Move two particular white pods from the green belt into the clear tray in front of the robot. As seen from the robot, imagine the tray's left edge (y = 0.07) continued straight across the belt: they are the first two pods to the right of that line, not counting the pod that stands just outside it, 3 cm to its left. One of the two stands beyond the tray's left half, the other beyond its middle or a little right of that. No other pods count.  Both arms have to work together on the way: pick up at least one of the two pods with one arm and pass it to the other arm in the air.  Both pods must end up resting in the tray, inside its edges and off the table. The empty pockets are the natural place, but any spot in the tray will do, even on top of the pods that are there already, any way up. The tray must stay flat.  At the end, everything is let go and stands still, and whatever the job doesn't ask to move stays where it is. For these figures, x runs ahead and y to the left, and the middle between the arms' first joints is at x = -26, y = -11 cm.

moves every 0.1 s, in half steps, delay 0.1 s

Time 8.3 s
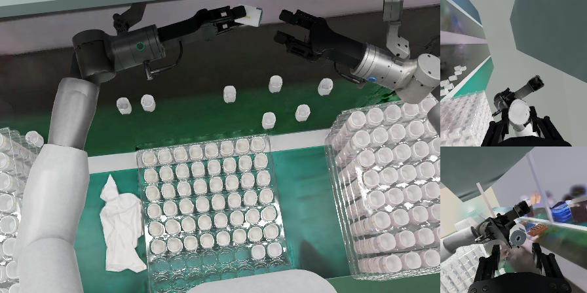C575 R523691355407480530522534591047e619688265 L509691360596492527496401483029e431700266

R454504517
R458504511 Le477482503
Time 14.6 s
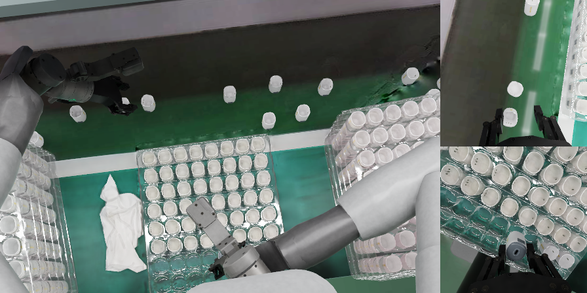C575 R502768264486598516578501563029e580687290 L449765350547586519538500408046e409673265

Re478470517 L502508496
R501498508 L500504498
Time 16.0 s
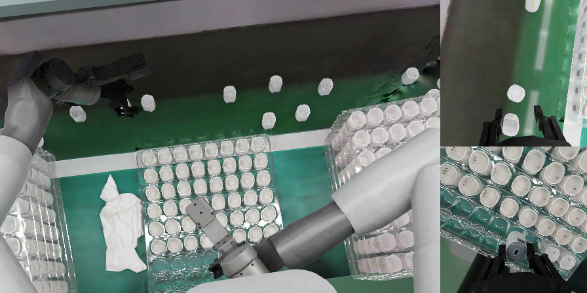C575 R501770264487598515578501562029e577683292 L451772351546587520538501407046e413677267

R503532504 L525546509
R502524504 L521536509
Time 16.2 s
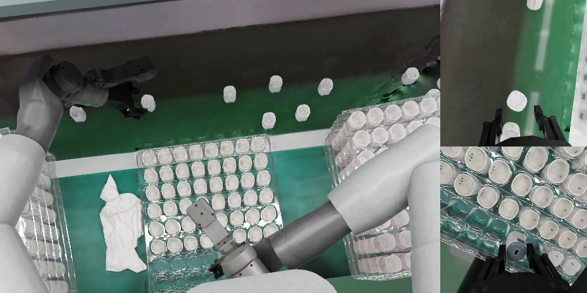C575 R502774264487598515578501562029e576682293 L454777352546587520538501407046e417680269

R500520500 L513524508
R500520498e485494504 L509516505
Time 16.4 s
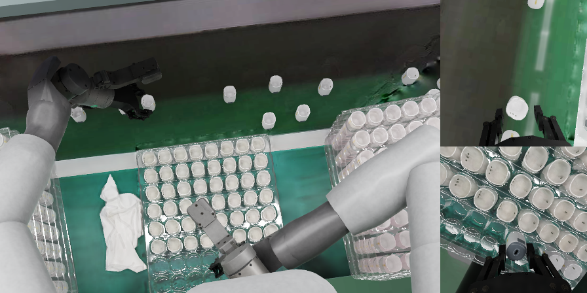C575 R502776265487598516578500562029e575683293 L456781353546587520538501407046e420682270

R500514498500500500514e487492505 L506506503500500498475
R500504504502498500510 L504500502500500498475
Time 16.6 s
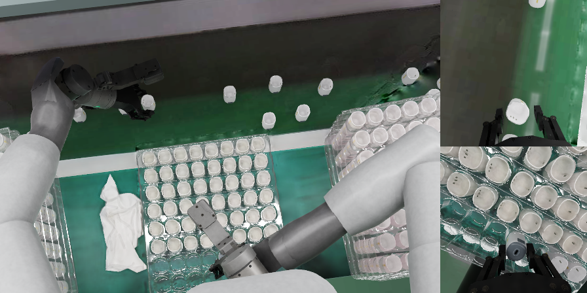C575 R502778264487598515578501562031e574682293 L456782353546587520538501407042e422683271

R500500502500500500507 L502498502500500498484
L504498502500500500492
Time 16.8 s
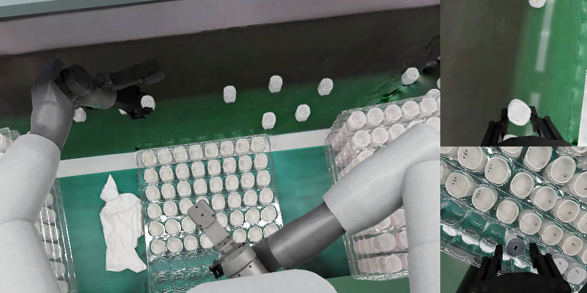C575 R502778264487598515578501562039e574682293 L456783353546587520538501407031e422684271

L504498500500500500492
L504496502500500500492
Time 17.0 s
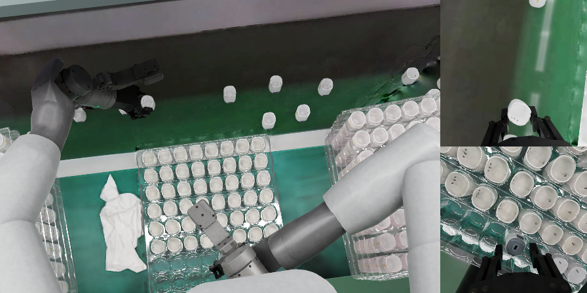C575 R502778264487598515578501562039e574682293 L456783353546587520538501407031e422684271

R500488502 L504484502
R500476502 L500474502
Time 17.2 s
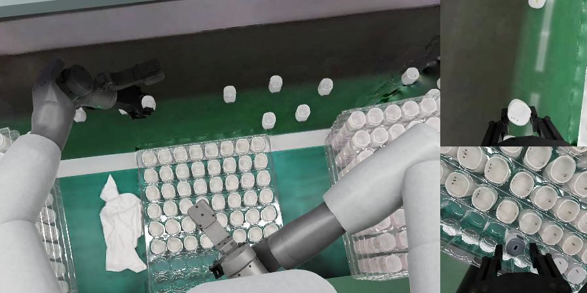C575 R502778264487598515578501562039e574682293 L457782353546587519538501407031e422683271

R500460500 L500456502
R500450500 L498444504
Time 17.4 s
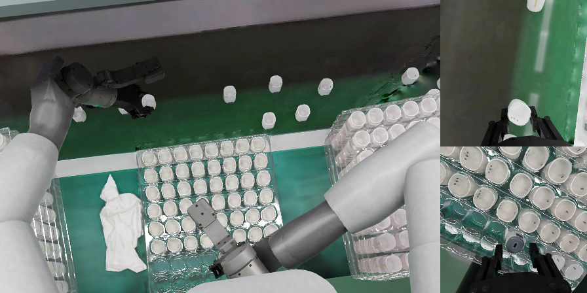C575 R502775264487598515578501562039e574680294 L457780353546587519538500407031e420681270

R498448502e497460512 L499434506
R498450502e495458511 L500434504
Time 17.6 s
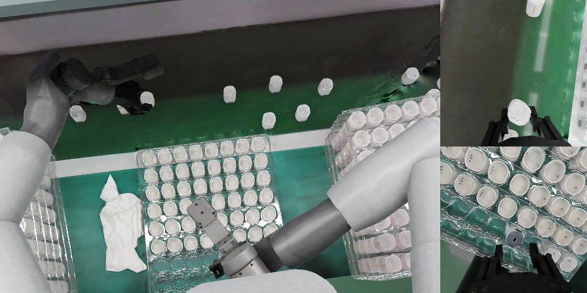C575 R502770264487598515578501562039e575678295 L457774353546587519538500407031e417678270

R496470503 L500458502
R498488502 L500482502
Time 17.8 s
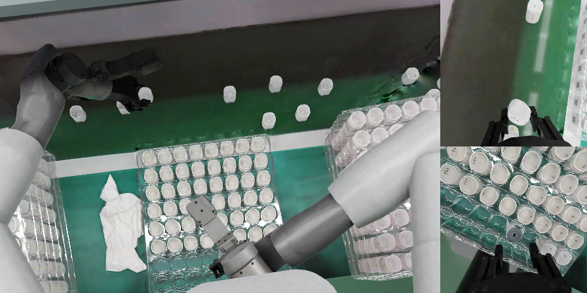C575 R502766264487598515578501562039e574674296 L457768353546587520538501407031e415675269

hold
hold
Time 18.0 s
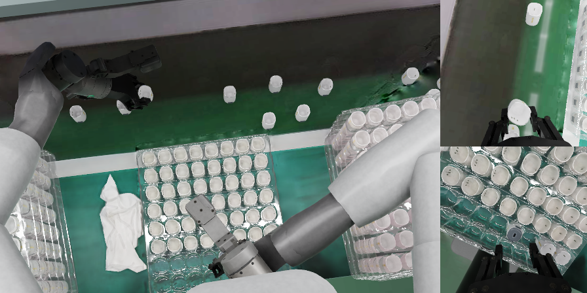C575 R502765265487598515578501562039e574674296 L457767353546587520538501407031e414675269

hold
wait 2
R519496506502502500533 L507496475500502500490
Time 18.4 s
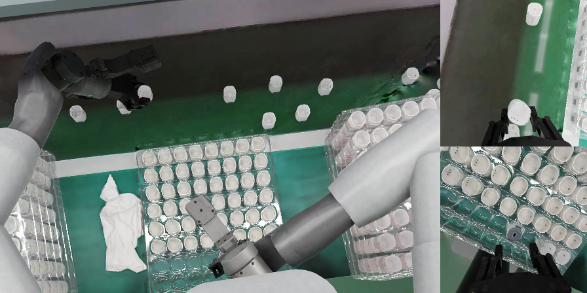C575 R502765264487598515578501562039e574673296 L457767353546587520538501407031e414674268

R539490513504504502533 L514492449500504500490
R552490518504506500522 L522492434500506498490
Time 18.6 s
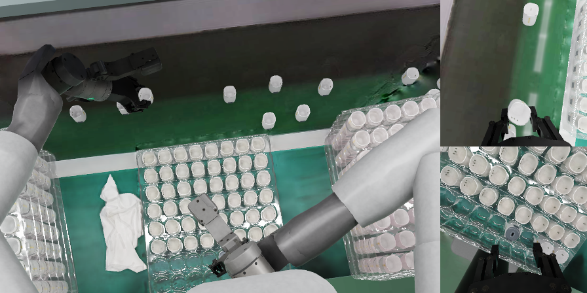C575 R504764265486598517579501562058e577673296 L457767350546587519537501407030e411673267

R552490520502506500505 L528496431
R549488524504506502500 L531498429500504500490
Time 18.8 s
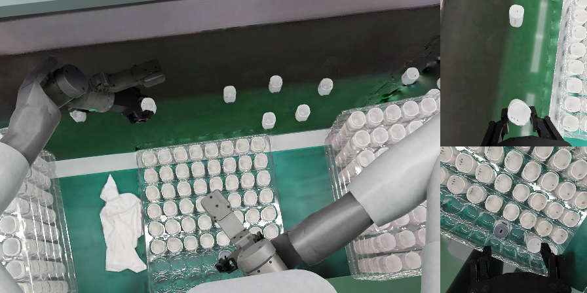C575 R509763267486597518580500560071e582671295 L460766343547586519536501407030e407672263

R532492516e529468497 L519498456
R530494516502504500500e527466497 L519498458
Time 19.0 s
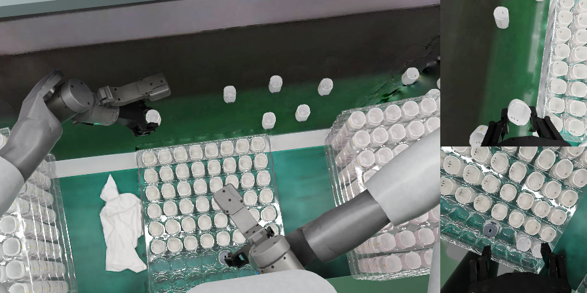C575 R513762270486597520581500558071e587668295 L462766337547586518535501406030e403671260

R537490527504504502500 L524500449500502500490
R546490534504506502500 L534500432
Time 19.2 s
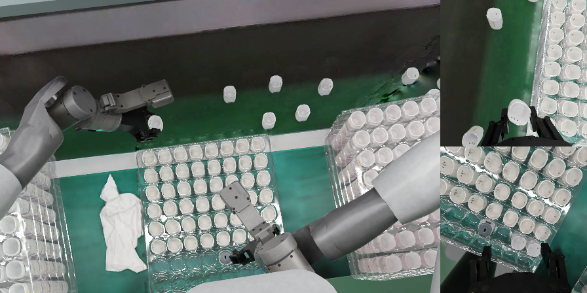C575 R516761272485597521582500557071e590665294 L464765333547586518535501406030e401671257

R532494520 L521502456
R528494521502504500500 L520504454498504500490
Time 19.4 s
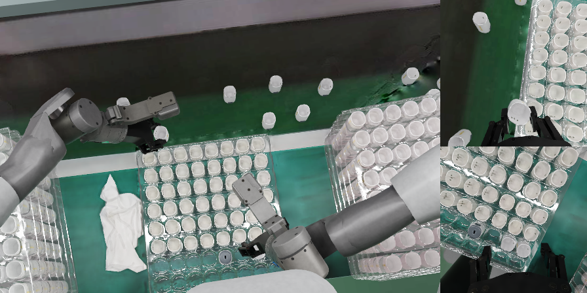C575 R520760275485596522583500555071e595662292 L467765327547586518534501406030e399671255

R533492528502504502500 L525506445
R544490537504506500500 L533506427500504500490
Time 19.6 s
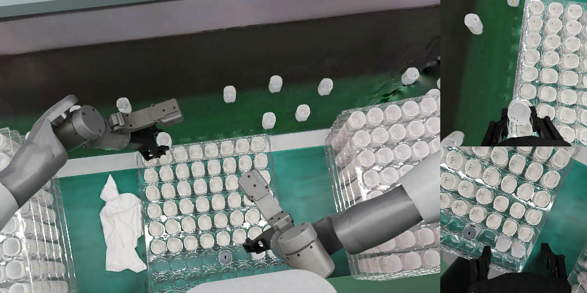C575 R522759277485596523584500554071e599660291 L469765323547586517533501406030e398670253

R527494523 L522506452
R524496521502504500500 L522506454
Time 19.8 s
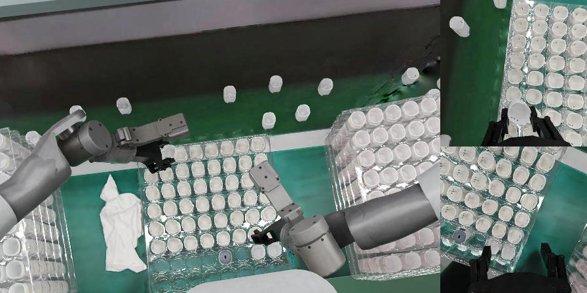C575 R526758280485596525585500552071e604658289 L472765317548586517532501405030e396671251

R529494528502504502500 L525506445500502502490
R536492537502506502500 L535506428498506500490
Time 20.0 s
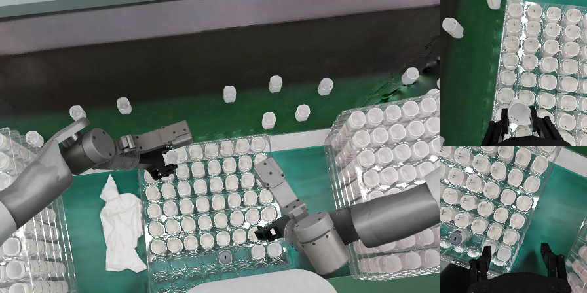C575 R528758283485596526586500552071e607657287 L474765313547586517532501405030e395671249

R522496521e538502472 L522504454
R518496520502502500500e531508476 L520506454e492514483
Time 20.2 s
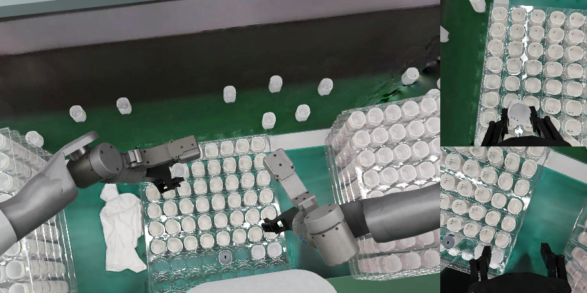C575 R531757286485595526587500550071e611656284 L477766307548586516530501405030e394671248

R520496520502502502500 L525506445500502500490e490516479
R523496529502504502500 L535506428
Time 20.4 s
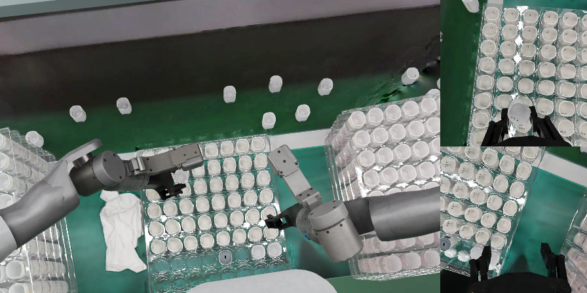C575 R533756288484595527587500550071e614656281 L479766303548587516529501404030e394672246

R516498518 L521504456
R512498514502502500500 L520506454500502500490
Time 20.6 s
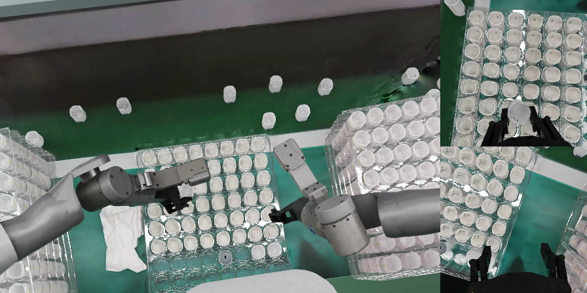C575 R535756290484595528587500548071e616655279 L482766297548586515529501404030e393673244

R512498514 L523508444500504502490
R516498516500502500500e520508480 L531508425
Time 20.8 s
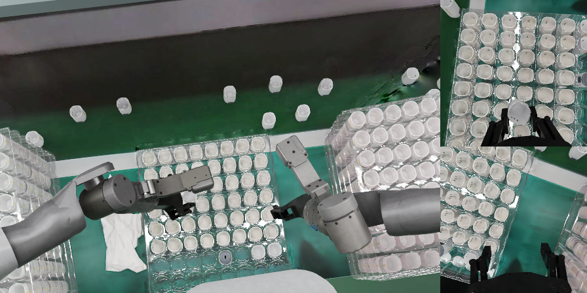C575 R536756292484594529588500548071e618655278 L484767293548586515528501404030e393674243

R511500511e514512486 L520504454
R507502507 L518506452
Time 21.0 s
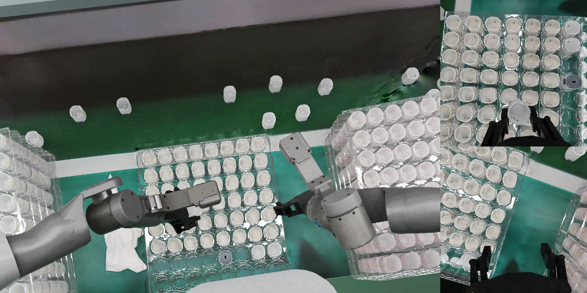C575 R537755293484594529588500547071e619655276 L486767287548587514527501404030e392675242

R507500507502502500500 L519508442500502500490
R507500511 L525510426
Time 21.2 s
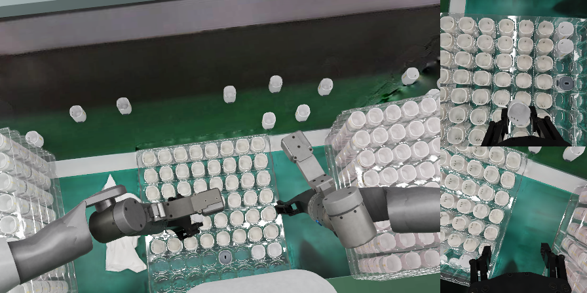C575 R538755294484594529588500547071e620656276 L488767283548587515527501404030e392675241

R505500505 L516508452
R504500502 L511506459498504500490
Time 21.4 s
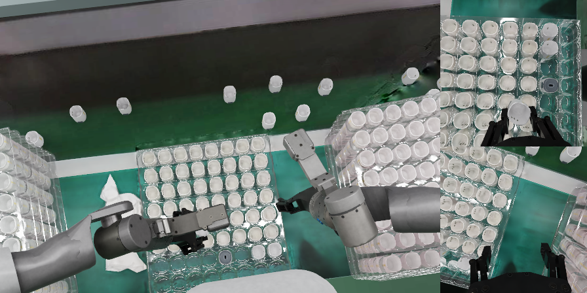C575 R538755295484594530589500546071e621656275 L490768276548587514526501403030e392676240

L508506463
R502502500 L509506461
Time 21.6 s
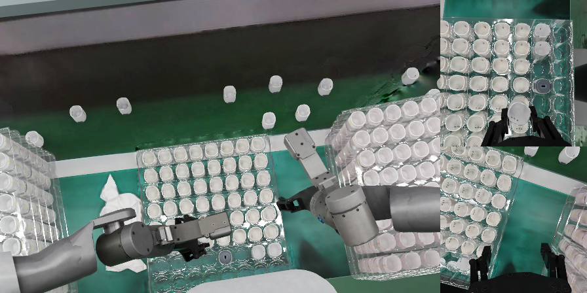C575 R538755295484594530589500546071e621656275 L491768273548587513525501403030e392677239

L506506468
L505504474
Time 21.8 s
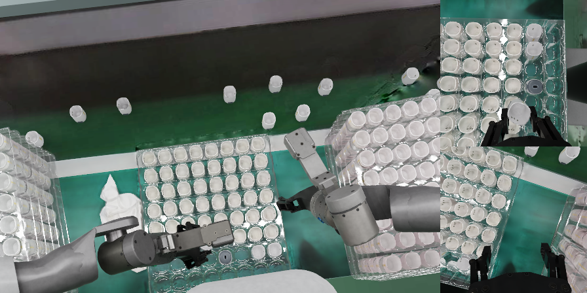C575 R539755295484594530589500546071e621656275 L492769270548587513524501403030e392678239

L504504480
R502500502 L504504482
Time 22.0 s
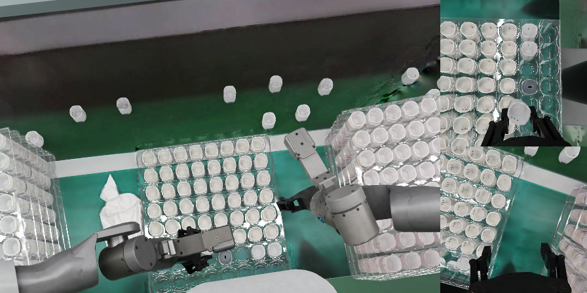C575 R539755295484594530589500546071e621656275 L492769268548587512524500403030e391678238

L502504482500502500490
L502504482
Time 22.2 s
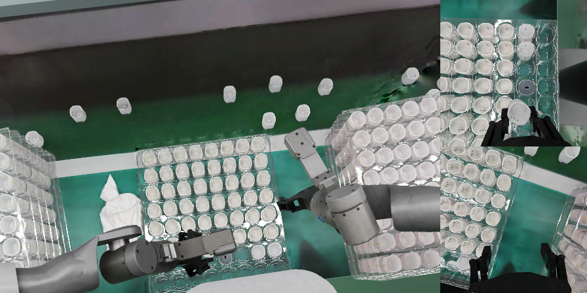C575 R539755296484594530589500546071e621656275 L493769266548587512524501403030e391678238

L502504484
L503502488
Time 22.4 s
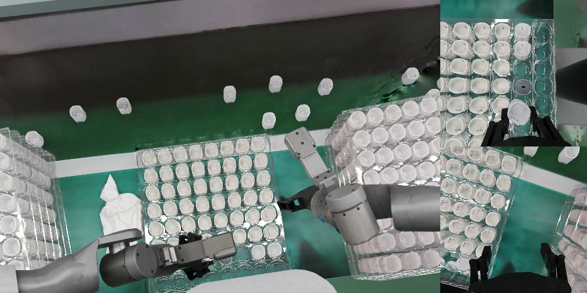C575 R539755296484594530589500546071e621656275 L493769265548587512523501403030e391678238

L503502492
L500502496
